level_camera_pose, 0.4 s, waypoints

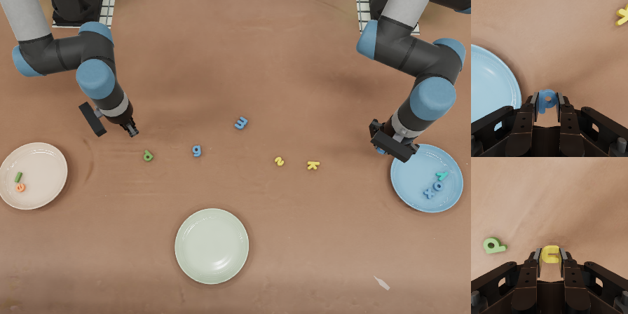R -320 1008 433, 0 100 1, -57 0 82, 21. L 387 962 354, 1 100 0, -81 0 59, 22. Camera 1055, -1 95 32, 100 2 0
R420752358500600501443500582021 L597741338501600500419500559022

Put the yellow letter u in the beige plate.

R420751358500600500443500582000 L629746333501600500419501559000
